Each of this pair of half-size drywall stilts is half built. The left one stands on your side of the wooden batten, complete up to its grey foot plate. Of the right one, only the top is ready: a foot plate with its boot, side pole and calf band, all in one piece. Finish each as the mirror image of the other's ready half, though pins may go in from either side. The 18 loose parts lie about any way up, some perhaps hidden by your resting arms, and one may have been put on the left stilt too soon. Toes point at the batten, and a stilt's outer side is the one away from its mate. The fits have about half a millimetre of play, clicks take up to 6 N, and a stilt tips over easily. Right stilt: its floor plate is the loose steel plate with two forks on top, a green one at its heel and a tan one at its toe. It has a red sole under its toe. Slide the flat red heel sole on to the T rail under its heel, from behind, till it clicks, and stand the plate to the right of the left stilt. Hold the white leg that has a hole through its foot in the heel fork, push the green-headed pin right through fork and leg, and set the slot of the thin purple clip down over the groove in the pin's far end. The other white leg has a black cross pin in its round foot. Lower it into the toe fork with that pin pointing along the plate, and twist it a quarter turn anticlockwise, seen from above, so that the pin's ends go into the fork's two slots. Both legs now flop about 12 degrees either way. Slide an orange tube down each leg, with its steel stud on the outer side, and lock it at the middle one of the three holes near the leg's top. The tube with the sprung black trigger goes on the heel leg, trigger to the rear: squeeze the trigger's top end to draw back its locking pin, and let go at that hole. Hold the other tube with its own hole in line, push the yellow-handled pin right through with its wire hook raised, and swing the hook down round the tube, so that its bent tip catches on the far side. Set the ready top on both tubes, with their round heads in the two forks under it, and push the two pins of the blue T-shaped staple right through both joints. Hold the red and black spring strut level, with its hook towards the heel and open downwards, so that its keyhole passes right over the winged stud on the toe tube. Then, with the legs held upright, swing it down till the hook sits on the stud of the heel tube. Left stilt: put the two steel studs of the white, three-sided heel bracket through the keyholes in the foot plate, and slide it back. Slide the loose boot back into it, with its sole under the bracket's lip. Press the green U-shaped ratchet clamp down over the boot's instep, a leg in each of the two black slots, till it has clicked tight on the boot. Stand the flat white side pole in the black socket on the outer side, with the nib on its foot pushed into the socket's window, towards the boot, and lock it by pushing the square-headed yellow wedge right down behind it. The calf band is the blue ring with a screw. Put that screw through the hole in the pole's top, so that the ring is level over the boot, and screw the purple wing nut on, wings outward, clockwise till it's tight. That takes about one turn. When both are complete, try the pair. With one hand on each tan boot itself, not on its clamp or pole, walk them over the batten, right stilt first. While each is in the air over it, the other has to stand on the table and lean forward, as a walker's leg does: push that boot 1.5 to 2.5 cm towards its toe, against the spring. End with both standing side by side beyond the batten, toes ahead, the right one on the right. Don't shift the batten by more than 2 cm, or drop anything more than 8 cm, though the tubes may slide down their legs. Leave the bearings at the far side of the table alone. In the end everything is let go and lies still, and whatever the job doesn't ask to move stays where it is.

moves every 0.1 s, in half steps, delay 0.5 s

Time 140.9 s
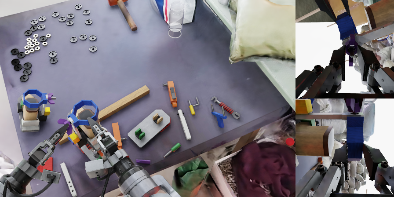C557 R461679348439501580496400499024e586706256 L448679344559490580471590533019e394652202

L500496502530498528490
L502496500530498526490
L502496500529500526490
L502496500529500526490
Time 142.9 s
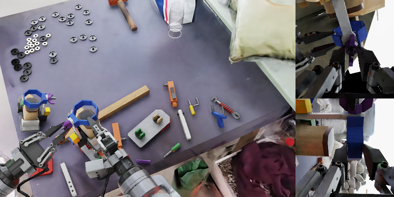C557 R461679348439501580496400499024e586706256 L449679344574481564433469568019e399665212

L502496499
L504496499
L504496499
L502496499
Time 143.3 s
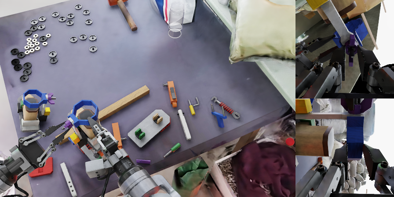C557 R461679348439501580496400499024e586706256 L449679344576482562438451562019e407676212

L502496499
L502496499
L502496499
L502496499
L502496499
L500498498
L500500500
L500500500500500500514e513514499
L500500500500500500512e513514499
L500500502500498500509
L493508502
L494508500
L491508502
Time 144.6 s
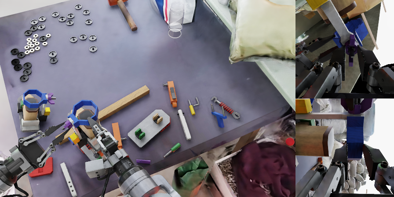C557 R461679348439501580496400499024e586706256 L449679344577482562439451562020e407677212

L493508502
L485506494495498497531
L479506486491498494531
L475508483491498494521e513514483
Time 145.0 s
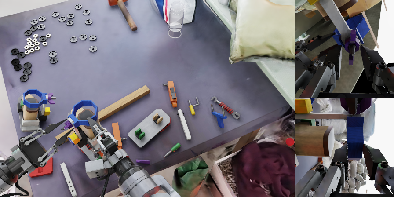C557 R461679348439502579496400499024e586706256 L450678344577482561439450562030e409679212

L480506489493498496505e520522486
L484504492493498494500
L485504492495500497500
L489508495484498490500
